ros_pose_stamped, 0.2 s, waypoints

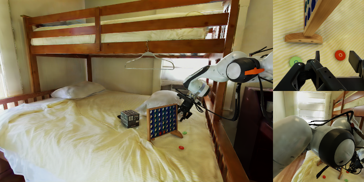R 667 -318 101, 26 49 -83, 96 -21 18, 57. Camera 181 592 522, 71 -67 -21, -68 -73 2
pose: {position: {x: 0.6666, y: -0.3182, z: 0.1006}, orientation: {x: -0.728, y: -0.621, z: -0.270, w: 0.106}}
gripper: {position: 0.0572}

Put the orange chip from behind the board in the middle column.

pose: {position: {x: 0.7036, y: -0.3229, z: 0.0682}, orientation: {x: -0.753, y: -0.580, z: -0.292, w: 0.107}}
gripper: {position: 0.0574}
